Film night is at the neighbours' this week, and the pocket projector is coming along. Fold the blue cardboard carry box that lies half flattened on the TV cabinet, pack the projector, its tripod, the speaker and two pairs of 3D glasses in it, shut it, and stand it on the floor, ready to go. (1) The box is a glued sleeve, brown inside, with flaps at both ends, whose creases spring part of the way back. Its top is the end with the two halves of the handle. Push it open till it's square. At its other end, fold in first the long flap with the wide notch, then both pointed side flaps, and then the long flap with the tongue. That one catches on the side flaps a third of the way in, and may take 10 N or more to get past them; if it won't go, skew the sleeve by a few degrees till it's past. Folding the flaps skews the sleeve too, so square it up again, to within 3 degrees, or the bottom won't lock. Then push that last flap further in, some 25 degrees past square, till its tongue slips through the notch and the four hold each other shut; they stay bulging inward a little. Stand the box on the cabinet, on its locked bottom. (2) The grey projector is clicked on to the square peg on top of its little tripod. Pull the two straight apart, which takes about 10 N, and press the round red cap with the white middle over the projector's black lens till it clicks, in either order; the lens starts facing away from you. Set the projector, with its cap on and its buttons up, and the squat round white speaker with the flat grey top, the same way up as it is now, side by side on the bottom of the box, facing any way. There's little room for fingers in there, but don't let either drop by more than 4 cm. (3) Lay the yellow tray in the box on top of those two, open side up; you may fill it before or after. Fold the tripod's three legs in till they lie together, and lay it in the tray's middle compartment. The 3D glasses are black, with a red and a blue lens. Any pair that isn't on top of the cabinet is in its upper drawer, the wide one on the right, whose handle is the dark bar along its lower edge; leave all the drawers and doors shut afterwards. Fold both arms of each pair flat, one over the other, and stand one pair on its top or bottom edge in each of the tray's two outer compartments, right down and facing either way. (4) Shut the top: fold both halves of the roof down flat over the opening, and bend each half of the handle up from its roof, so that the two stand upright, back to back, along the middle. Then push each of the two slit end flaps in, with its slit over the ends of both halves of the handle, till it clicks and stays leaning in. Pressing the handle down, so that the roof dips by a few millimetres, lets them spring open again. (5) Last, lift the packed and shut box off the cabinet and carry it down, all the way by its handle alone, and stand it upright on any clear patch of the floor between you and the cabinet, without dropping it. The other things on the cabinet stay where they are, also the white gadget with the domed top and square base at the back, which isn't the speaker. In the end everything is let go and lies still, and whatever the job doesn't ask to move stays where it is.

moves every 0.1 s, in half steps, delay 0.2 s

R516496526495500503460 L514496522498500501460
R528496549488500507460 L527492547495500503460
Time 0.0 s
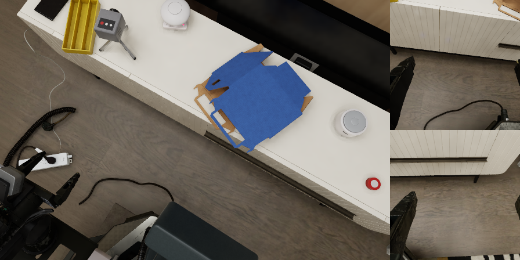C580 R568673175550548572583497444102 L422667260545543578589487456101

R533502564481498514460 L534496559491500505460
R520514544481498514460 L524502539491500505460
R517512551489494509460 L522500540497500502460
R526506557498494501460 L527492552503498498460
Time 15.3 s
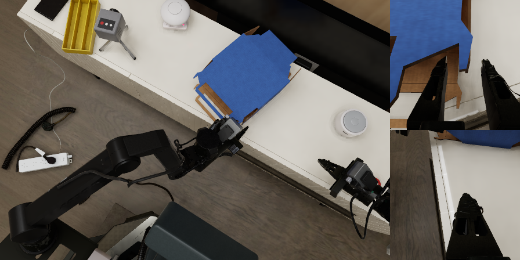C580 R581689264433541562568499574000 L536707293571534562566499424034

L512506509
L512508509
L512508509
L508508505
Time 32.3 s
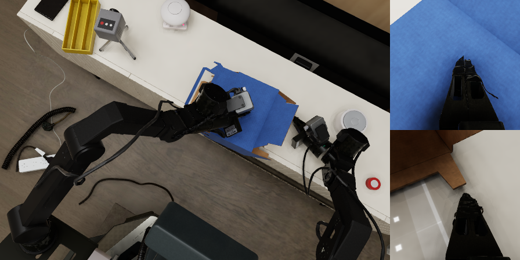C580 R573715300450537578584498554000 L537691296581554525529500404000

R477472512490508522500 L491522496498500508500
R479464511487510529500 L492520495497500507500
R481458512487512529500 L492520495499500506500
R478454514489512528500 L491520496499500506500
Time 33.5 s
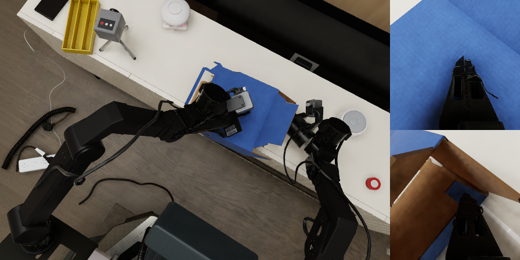C580 R558707307449529581578555529000 L537691296581554525529500404000

R490502499 L492520495499500506500
R492502498 L492520495
R516500481507500489500 L492520495499500506500
R541498463513500476500 L492520495499500506500
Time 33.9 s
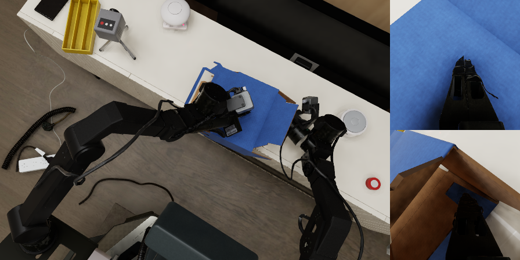C580 R555706309447527580576558530000 L537691296580554524529500404000

R538498467507502481500 L492522495499500506500
R552484477511504479500 L492520495499500506500
R558478481519506470500 L492520495497500507500
R559482485521508466500 L492522495498500508500
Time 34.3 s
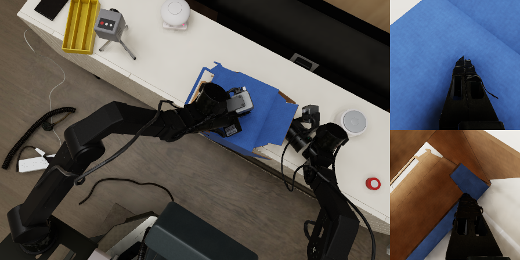C580 R558709304449529581581547534000 L537691296581554525529500404000

R556486489520508464500 L492520495500500507500
R551486504518508465500 L492520495499500506500
R549486515518508465500 L492522495499500506500
R542482533515508472500 L492520495499500506500
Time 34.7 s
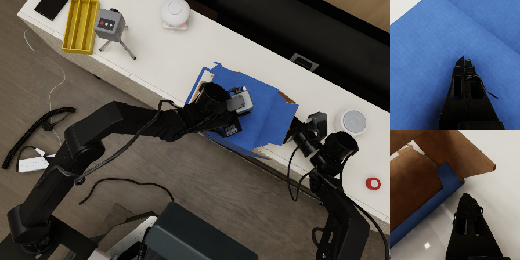C580 R566707302457528586590526536000 L537691296580554524529500404000

R532482541511508479500 L491520494499500506500
R523490537507504484500 L491520494499500506500
R516498530504502488500 L491520494497500507500
R497484518 L492520495498500508500
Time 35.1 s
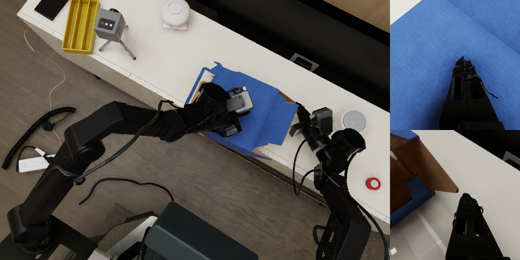C580 R574703308468526591595503532000 L537691296581554525529500404000

R480466510 L492520495498500508500
R482468504 L491520494499500506500
R493468504 L491520494499500506500
R503482501 L491522494499500506500
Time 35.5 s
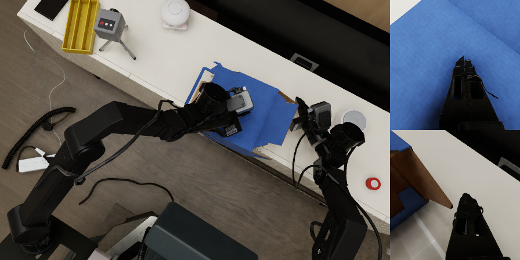C580 R573701311470528591595500531000 L537691296580554525529500404000

R504492500 L492520495498500508500
R504494500 L492520495498500508500
R504494500 L492520495498500508500
R504494500 L492520495499500506500
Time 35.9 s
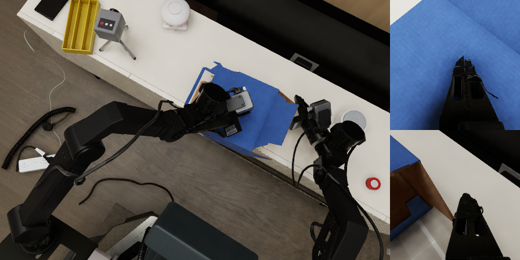C580 R572699311469527591595499532000 L537691296581554525529500404000

R503496501 L491520494499500506500
L491520494499500506500
L492520495499500506500
L492520495497500507500
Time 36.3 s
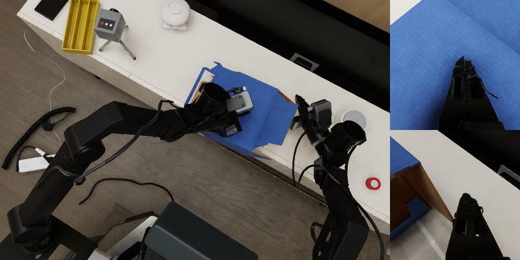C580 R573698311470527591595499532000 L537691296581554525529500404000

L491520494497500507500
L491520494500500507500
R488500481501494502500 L492520495499500506500
R475502464502488503500 L492520495497500507500
R460504459501482502500 L491520494497500507500
R456502466501480502500 L492520495499502506500
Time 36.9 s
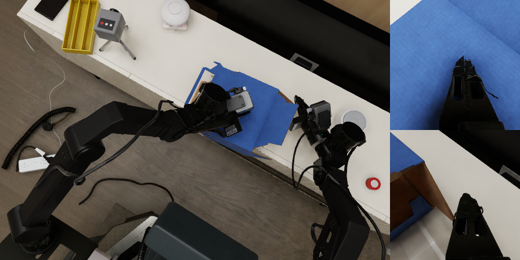C580 R571698309467526591594499534000 L537691296580554525529500404000

R448500480501474502500 L491520494499502506500
R444502490501470502500 L491522494497500507500
R443504502502472503500 L492520495500500507500
R445508510504474507500 L492520495500500507500
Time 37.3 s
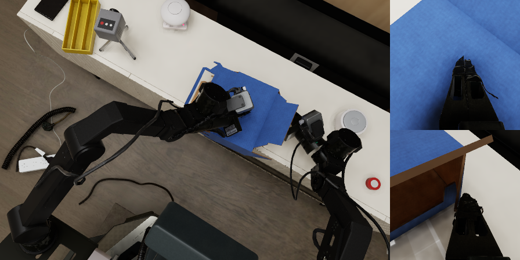C580 R563699304454525585588498548000 L537691296581554524529500404000

R458512507501482506500 L491520494497500507500
R473514502500492504500 L491520494497502507500
R503512475498494501500 L491520494497502507500
R522510449494492499500 L491520494497500507500
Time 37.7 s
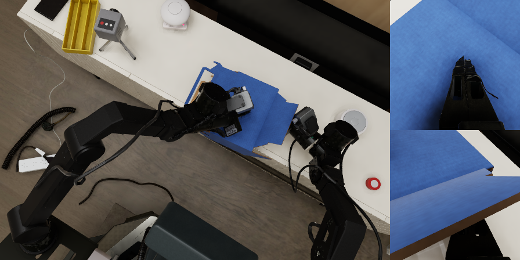C580 R557698305443522579581498558000 L537691296580554525529500404000

R526506451493494500500 L491520494497500507500
R537492449496498498500 L491520494499500506500
R531488439 L493520493499500506500
R524492443499498498500 L491520494498500508500
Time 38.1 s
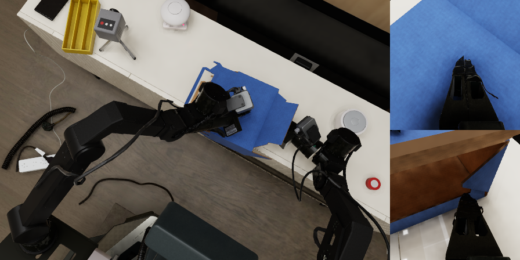C580 R559701297439525575578500563000 L537691296581554525529500404000

R516492438 L491522494498500508500
R505492431499502498500 L491520494497500507500
R498492421 L491520494497500507500
R498490447 L491522494497502507500
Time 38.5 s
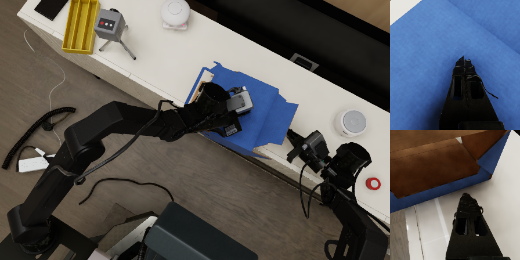C580 R562701288439526575577499564000 L537691296581554525529500404000

R493490450 L491520494497502507500
R485492441499500498500 L493520493499500506500
R481496432 L491520494500500507500
R477494432 L491520494500500507500
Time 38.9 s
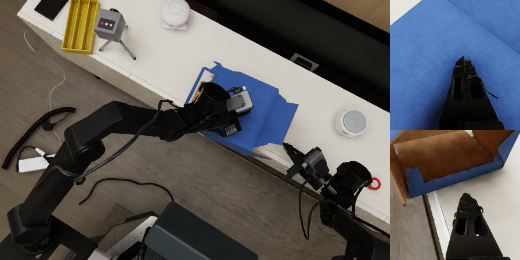C580 R560700275439526575578499563000 L537691296581554524529500404000

R473492432 L491520494498500508500
R473494441 L491522494497500507500
R458496467 L493520493497500507500
R443494488 L493520493497500507500
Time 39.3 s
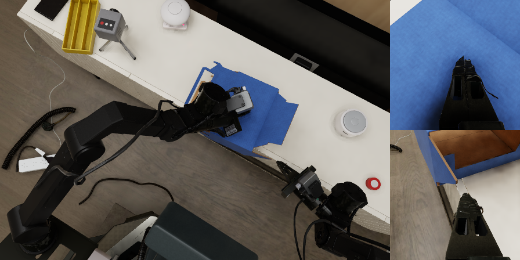C580 R556700263440528575578500563000 L537691296581554525529500404000

R447494514502500503500 L493520493497502507500
R465496531 L491520494500502507500
R486500551504498502500 L491520494500500507500
R495504557 L491520494497500507500
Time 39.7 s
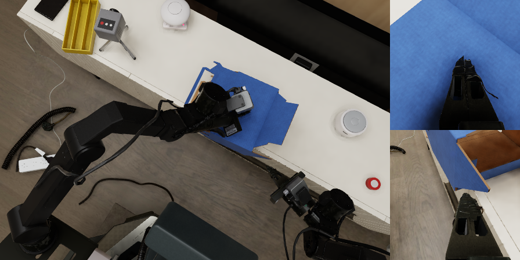C580 R549700260440528575578500562000 L537691296581554525529500404000

R488508557 L491522494497500507500
R478508556 L491520494497500507500
R466508547502492503500 L491520494497500507500
R459508540503486505500 L491520494497500507500
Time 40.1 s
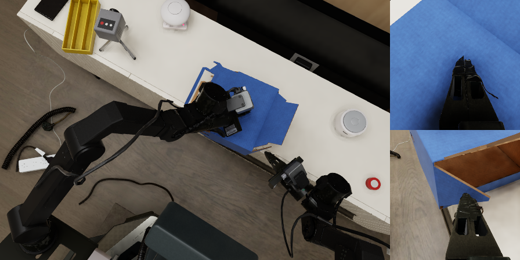C580 R548699272440526576578498562000 L537691296580554525529500404000

R471508522500490504500 L491520494499500506500
R482508509 L491520494499500506500
R518500496497496499500 L493522493497500507500
R549494488493494497500 L491522494498502508500
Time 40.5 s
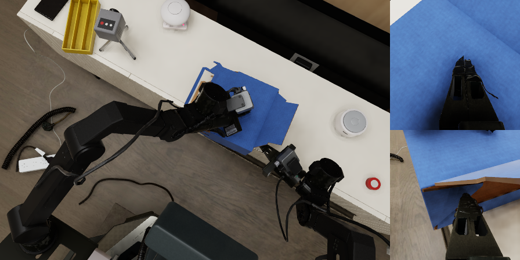C580 R543699278436524574575498566000 L537691296581554525529500404000

R546492491496496498500 L491520494497502507500
R560480498497500495500 L491520494497500507500
R564474498496498493500 L493520493497500507500
R549478500 L491520494497500507500
